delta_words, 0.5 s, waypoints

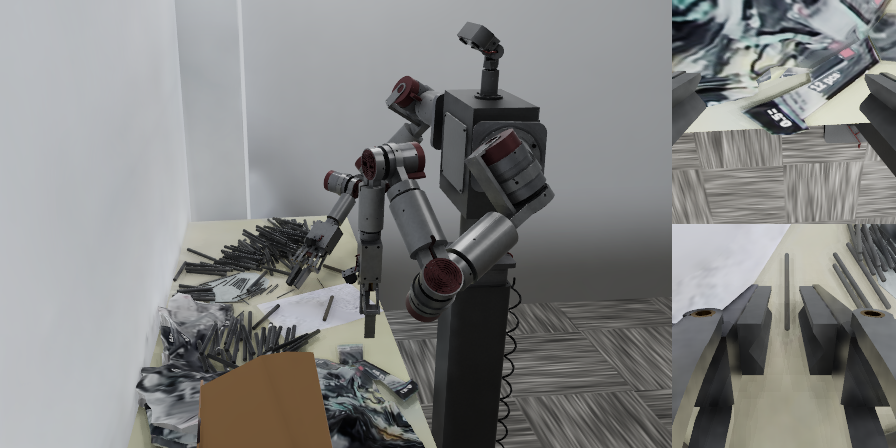R -117 830 1797, -50 61 -62, -78 -1 63, 16. L 63 690 1277, -2 100 3, -6 -3 100, 82. Camera 856, 0 34 94, 100 0 0

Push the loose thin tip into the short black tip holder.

R left 1 down 11 tipaway 0 close 1 L tipaway 0
